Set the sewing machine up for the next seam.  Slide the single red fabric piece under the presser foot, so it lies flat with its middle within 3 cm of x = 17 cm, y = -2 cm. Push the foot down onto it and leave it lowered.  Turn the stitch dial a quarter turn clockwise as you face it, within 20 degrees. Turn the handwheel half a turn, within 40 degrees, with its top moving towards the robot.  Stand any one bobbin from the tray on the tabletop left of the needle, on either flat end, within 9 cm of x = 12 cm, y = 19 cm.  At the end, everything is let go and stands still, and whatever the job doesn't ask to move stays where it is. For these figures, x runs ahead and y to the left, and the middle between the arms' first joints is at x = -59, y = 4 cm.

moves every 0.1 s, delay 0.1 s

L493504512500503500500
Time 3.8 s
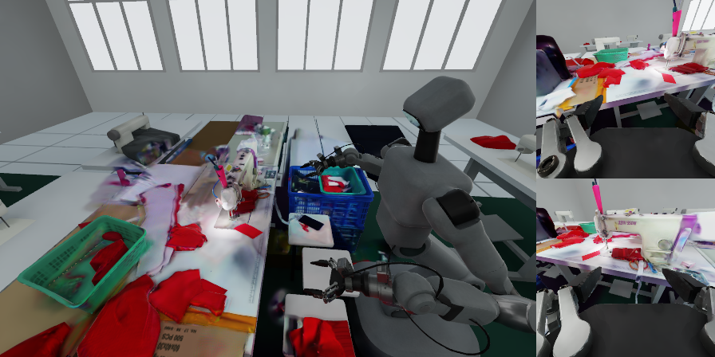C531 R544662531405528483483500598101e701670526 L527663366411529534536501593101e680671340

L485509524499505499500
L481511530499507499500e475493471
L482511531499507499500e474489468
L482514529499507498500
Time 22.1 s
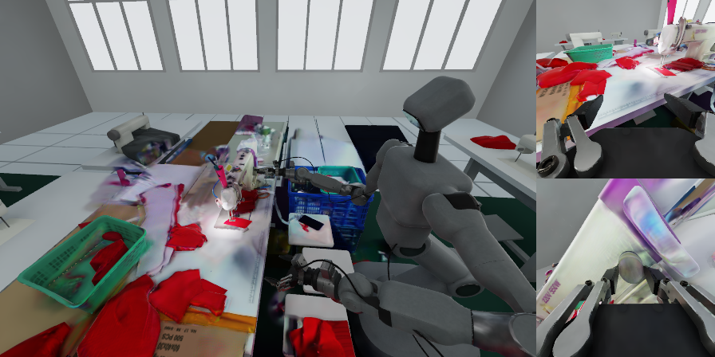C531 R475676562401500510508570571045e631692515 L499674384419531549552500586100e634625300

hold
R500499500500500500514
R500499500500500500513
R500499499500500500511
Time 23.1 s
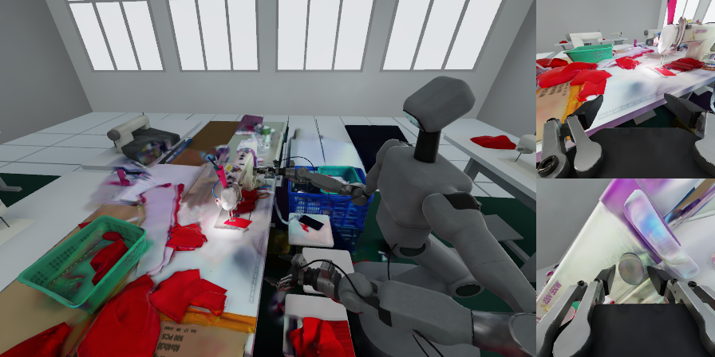C531 R475676562401500510507570571057e632692515 L499674384419531549552500586100e634625300

R527495510497504497507
R523491514495505496507e519501506
R517486521493506496515e510498511
R513487526493507494512
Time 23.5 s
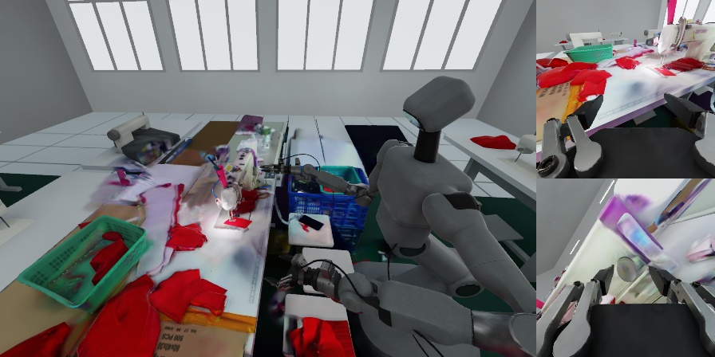C531 R485674568402508517517575564067e637693515 L499674384419531549552500586100e634625300

R509485529491508493519
R507480533490509493513e486493515
R505478534490510494519e485489522
R504480533492509493513
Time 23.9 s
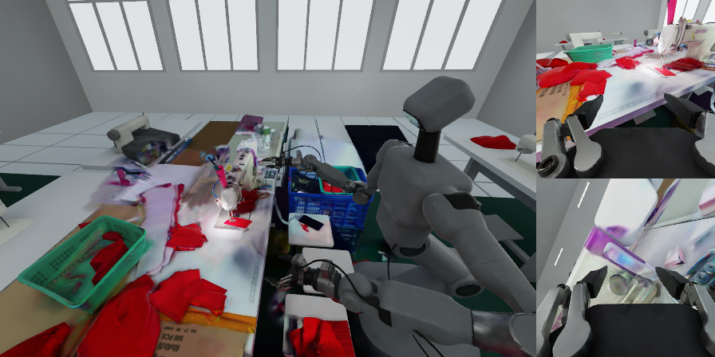C531 R488670580406521526531580551086e633691519 L499674384419531549552500586100e634625300

R499481529491508493512
R496479532491509494506e471482523
R492478532491509494500e471477529
R490482531492508493500
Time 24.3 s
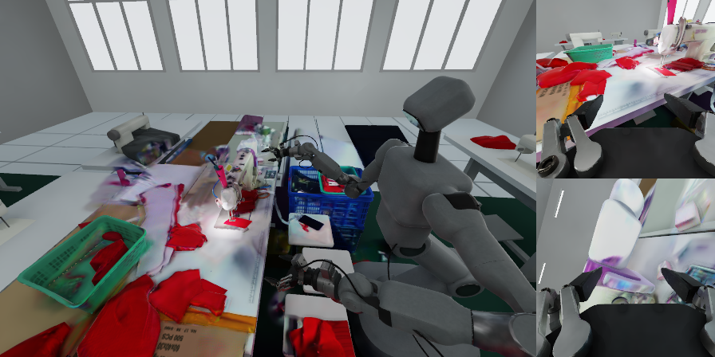C531 R488663594414537535548582533099e620684527 L499674384419531549552500586100e634625300

R486481528491508494500
R486481529490508494500
R485480529490508494500e466462525
R486481530491508493500e469458526
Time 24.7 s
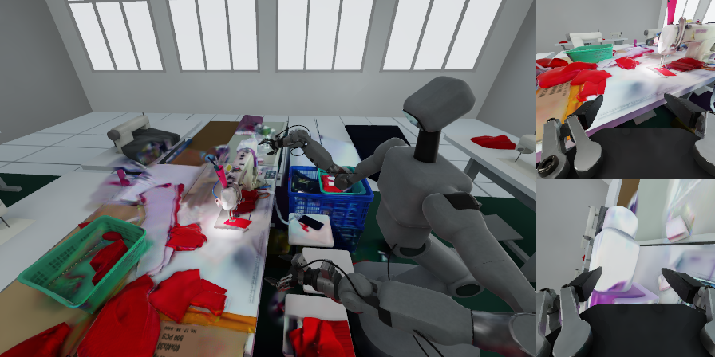C531 R484657604421548538557580518099e607673533 L499674384419531549552500586100e634625300

R488484531492508492500
R486485527491507494500
R491491518495505496500
R492497516496504497500
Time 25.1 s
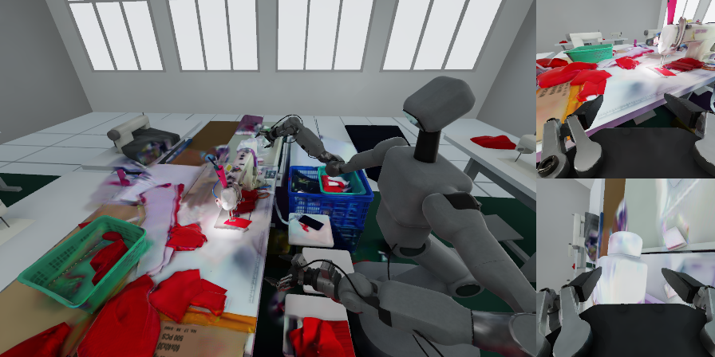C531 R479650615429559539565576503099e595657540 L499674384419531549552500586100e634625300

R491502516496503496500
R491499518496503497500
R495498511498502499500
R496502508499502499500
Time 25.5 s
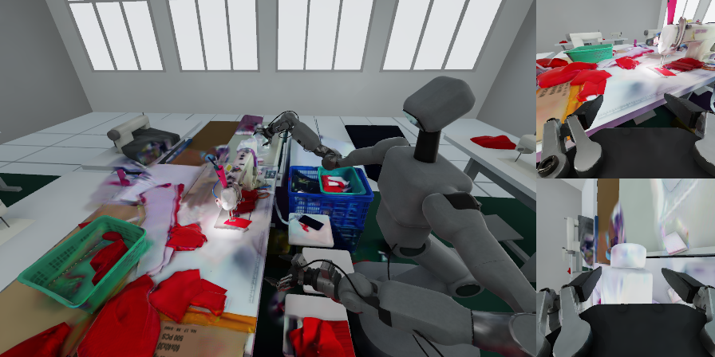C531 R476649620433563539568573497099e590648542 L499674384419531549552500586100e634625300

R495504508
R495504508499501499500e499488507
R496504508e500489507
R497503508
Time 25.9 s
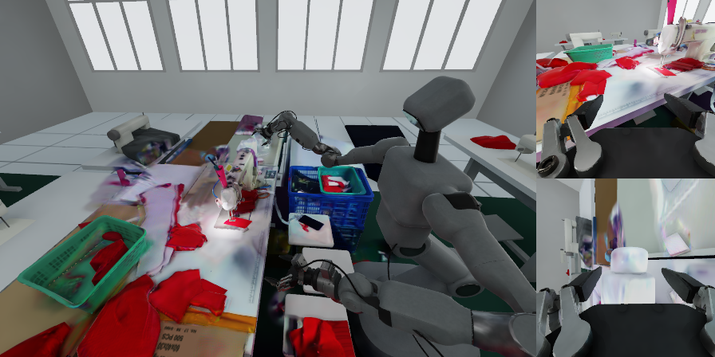C531 R474650623435565539569572495099e588644543 L499674384419531549552500586100e634625300

R496503506499501499500
R497503507
R497501506
R499502504
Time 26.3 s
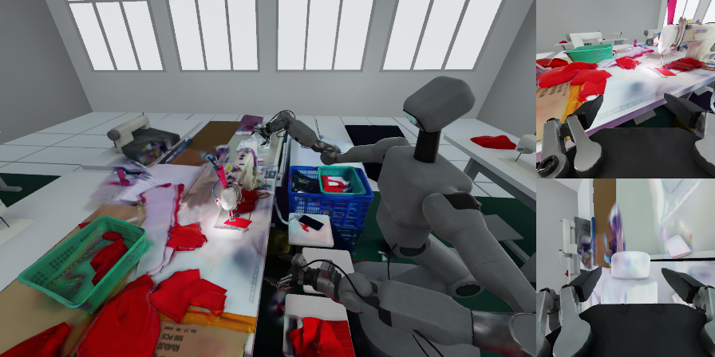C531 R472651625436566539569572494099e588641544 L499674384419531549552500586100e634625300

hold
hold
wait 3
R494505502497497505500
R487511502495493510500
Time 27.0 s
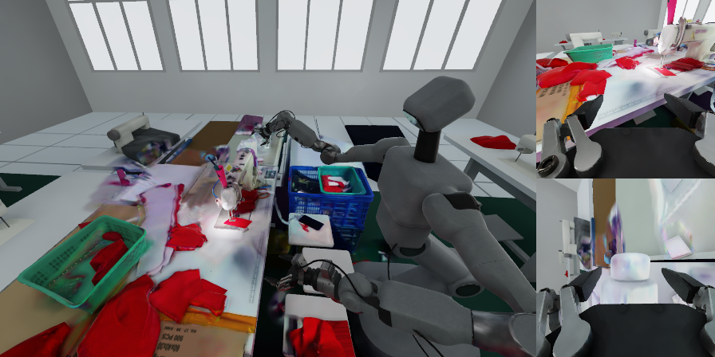C531 R471651626434565538568573494099e588640545 L499674384419531549552500586100e634625300

R487519504494492511500
R487522503493492510500
R482524502495496505500
R478525504
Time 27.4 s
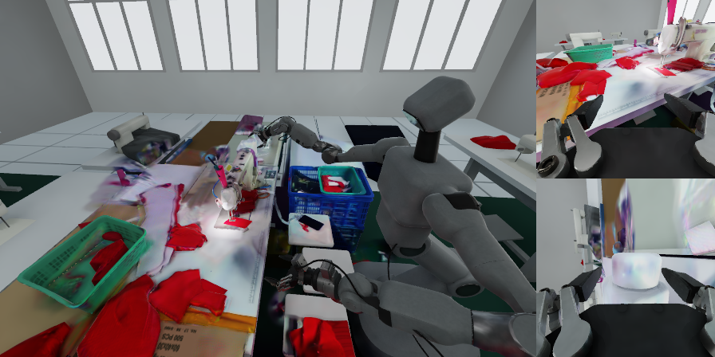C531 R465657627422556527557582495099e590640547 L499674384419531549552500586100e634625300

R484518498
R496514496
R502509499
R501509499
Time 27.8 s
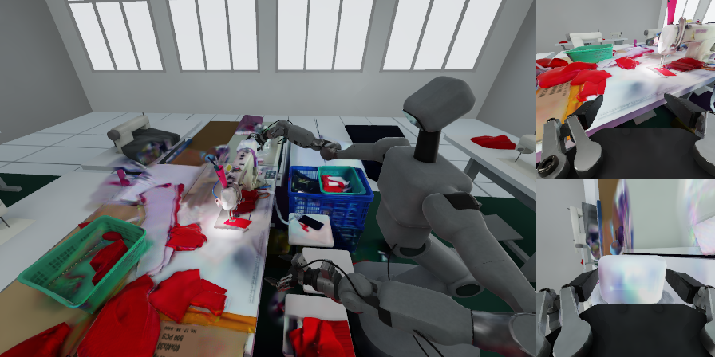C531 R460663627422557526557582494099e588636547 L499674384419531549552500586100e634625300

R502509498
R504509497
R508508497e511514504
R511507497e512514505
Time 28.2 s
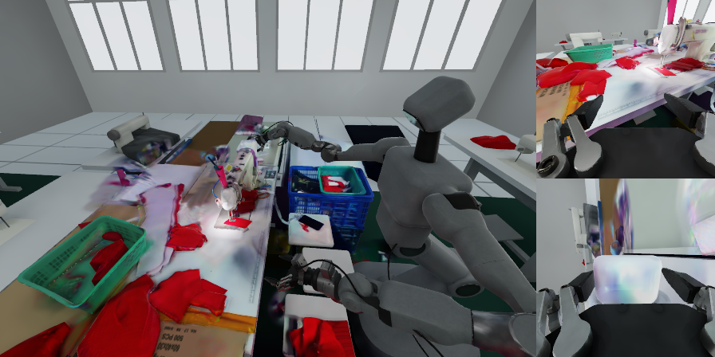C531 R461663627421555526555583494100e589639547 L499674384419531549552500586100e634625300

R514507498501499497500
R514507497
R515509497
R516511497
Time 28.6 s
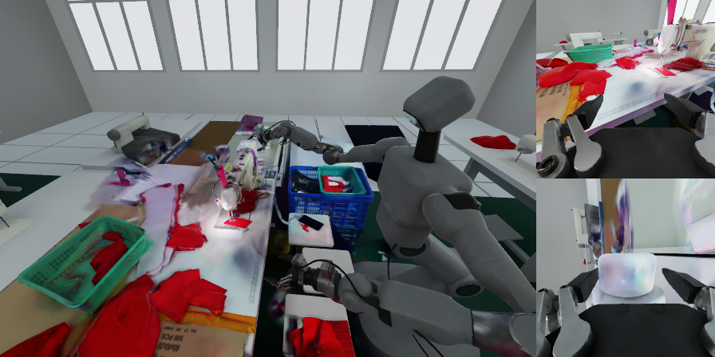C531 R465661626420554526555583495101e593643548 L499674384419531549552500586100e634625300

R517514497
R518517497500500497500
R519519497500500496500
R519521497499500496500e518515505
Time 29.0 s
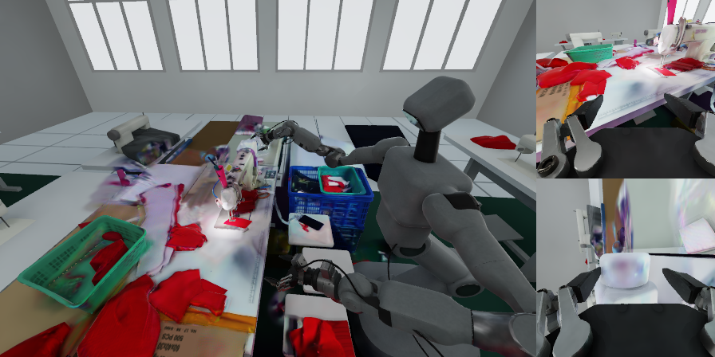C531 R470659626419553526554584495102e598649549 L499674384419531549552500586100e634625300

R518523497499500496500e518513506
R518524497500500495500
R517523497499500495500
R516523497499500496500
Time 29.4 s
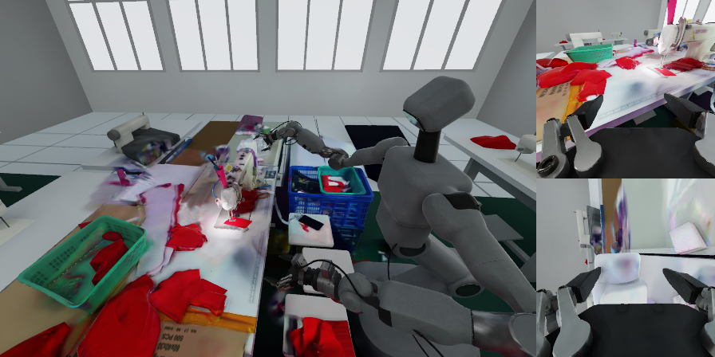C531 R475661626420553526554584495102e603653550 L499674384419531549552500586100e634625300

R513505499499500496500
R510486500499500496500
R503483500
R499488500e502496505
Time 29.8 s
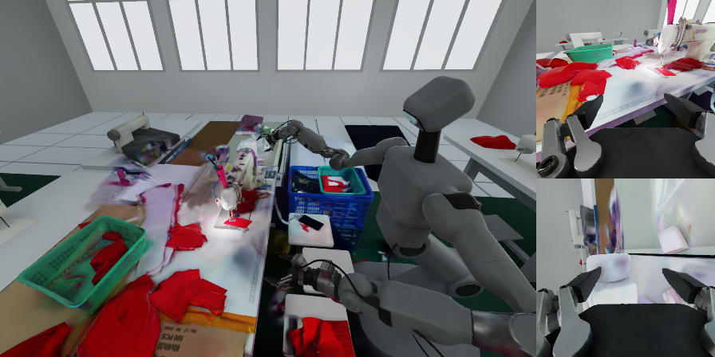C531 R479658626422556526557582494100e604653551 L499674384419531549552500586100e634625300

Re504499503
R500503499
hold
hold
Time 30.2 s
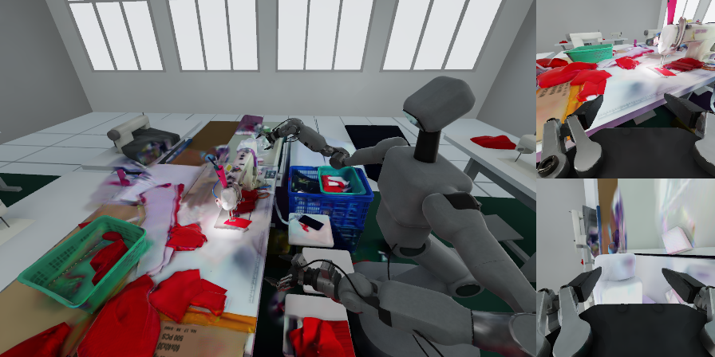C531 R479658626422557526557582495100e604652552 L499674384419531549552500586100e634625300

hold
R488493501
R475485502
R466491501
R464504502
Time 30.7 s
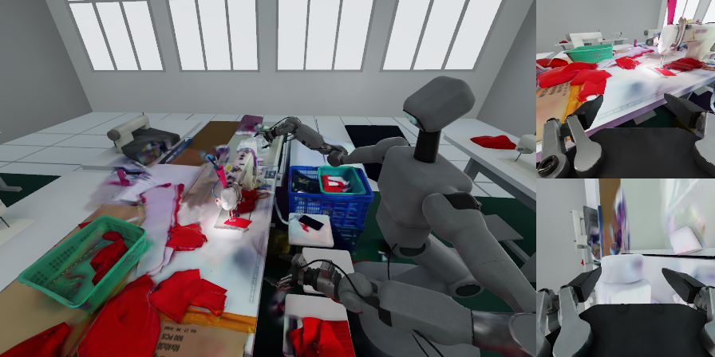C531 R473655627422556526557582495100e599647552 L499674384419531549552500586100e634625300

R478511500
R482513500
R478517504
R484516499
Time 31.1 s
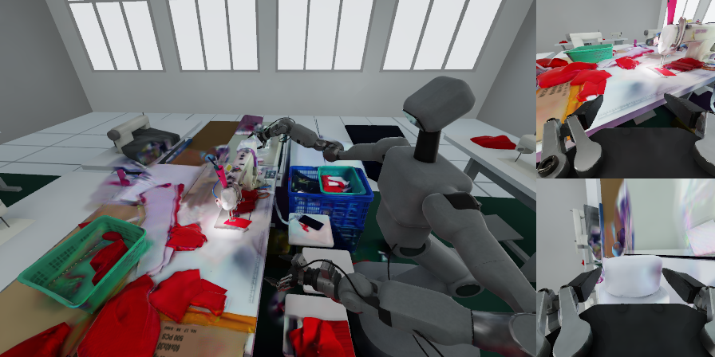C531 R461660628421556527557582495100e592638550 L499674384419531549552500586100e634625300

R496512497
R502507500
R502507500
R504509499
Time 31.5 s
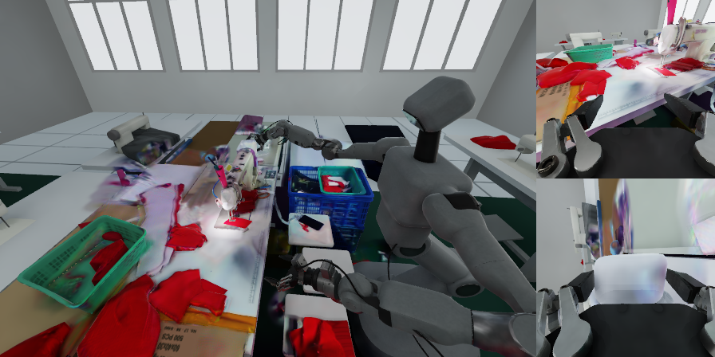C531 R460663627421556526557582495100e590636549 L499674384419531549552500586100e634625300

R506512498
R509511498
R511511498
R513510498
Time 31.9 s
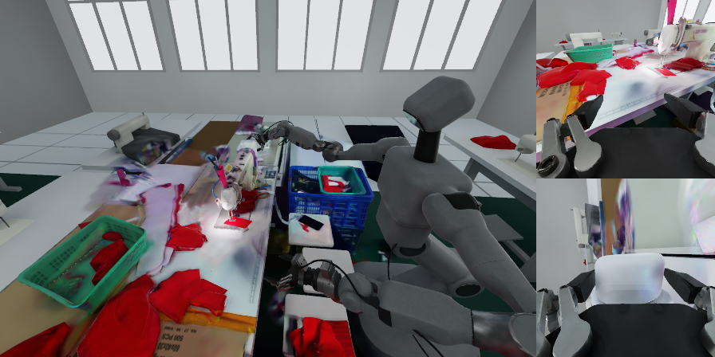C531 R461661627420554526555584495101e593639550 L499674384419531549552500586100e634625300

R514511497e514512506
R515512497500499497500e515512506
R515513498501499496500
R516515497500500496500
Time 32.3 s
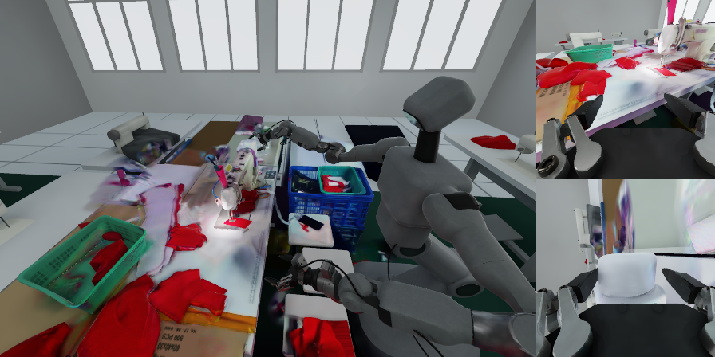C531 R465660626419553526554584495102e597644552 L499674384419531549552500586100e634625300

R517517497499500496500
R517519497499500496500
R517522497499500495500
R517523497499500495500
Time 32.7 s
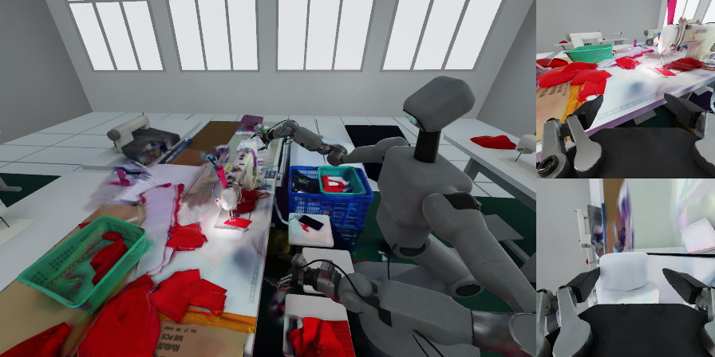C531 R469659626419552526553585495102e600647552 L499674384419531549552500586100e634625300

R518524497499500495500
R517525497500500495500
R517525497500500495500
R513506499499500495500
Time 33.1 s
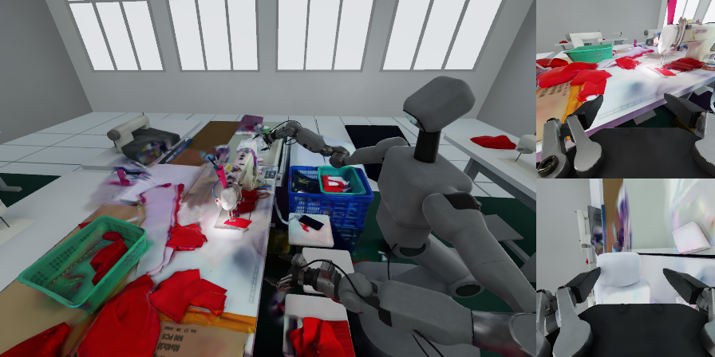C531 R474659626419552526553585496103e604651553 L499674384419531549552500586100e634625300

R509487501499500495500
R504486501
R500490501
hold
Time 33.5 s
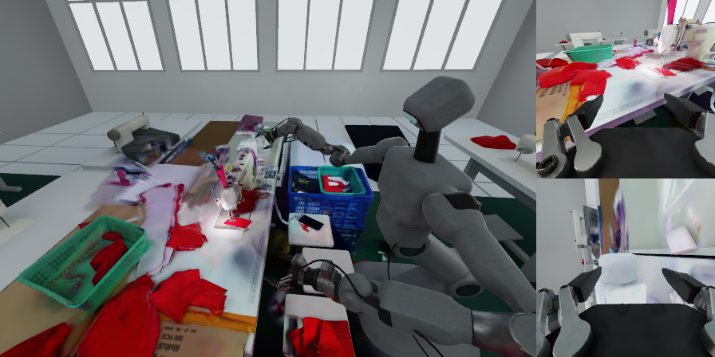C531 R477657626421556526557582495101e604650554 L499674384419531549552500586100e634625300

hold
hold
R512505495501498496500
R524510491503496493500
R528511491506495492500
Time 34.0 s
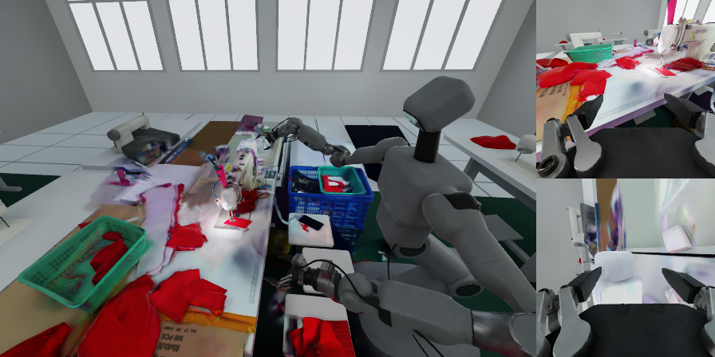C531 R480659624423559525560580496100e606651554 L499674384419531549552500586100e634625300

R527511488506494491500
R522513483506493489485
R520512482507492488485e519499511
R516514478508491487476e518494512
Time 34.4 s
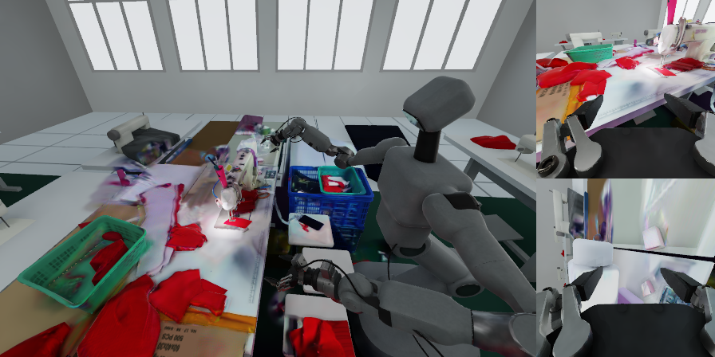C531 R491665617431569522572569510088e614653557 L499674384419531549552500586100e634625300

R515517478510491485484
R512518475509490485477
R512517476509490485484e508489510
R512516480509491486482e509484513
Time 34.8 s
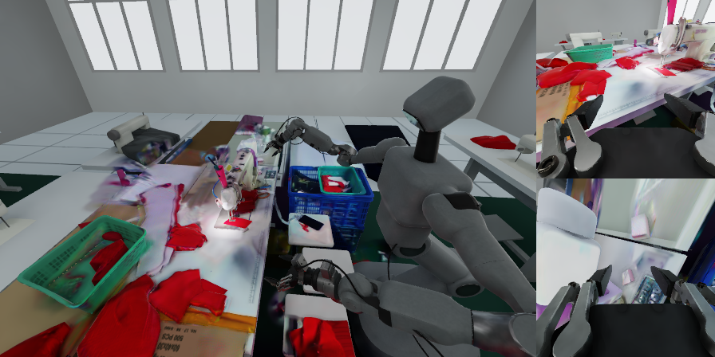C531 R497673608444580523582550528062e618651560 L499674384419531549552500586100e634625300

R513516483509491485489
R512517481509491485486
R511516482508491486490e499487506
R505509488505494492494e503484509
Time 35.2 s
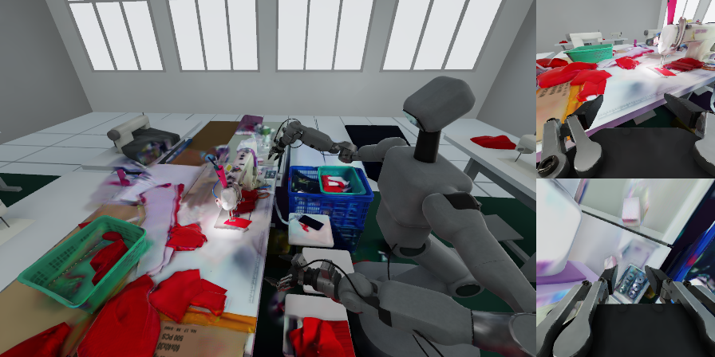C531 R502681601458587527586528543045e619647563 L499674384419531549552500586100e634625300

R507507495505495492490
R507509492506494491492
R506511488505494491494
R503506492503497495500e502484507
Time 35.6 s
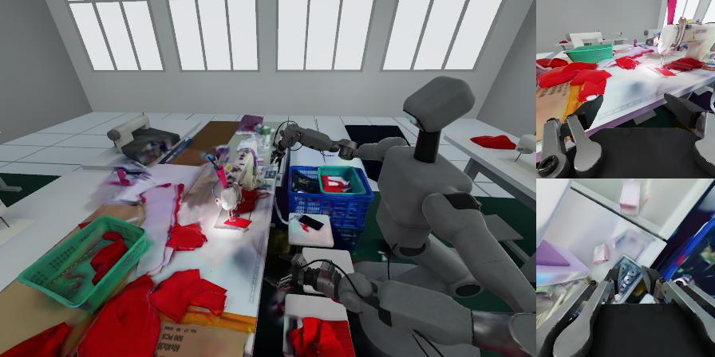C531 R506685598467589531585513551036e619643565 L499674384419531549552500586100e634625300

R502503495502497496491e503480510
R505502500504497495492
R503505495503497495494
R503505494503497496500
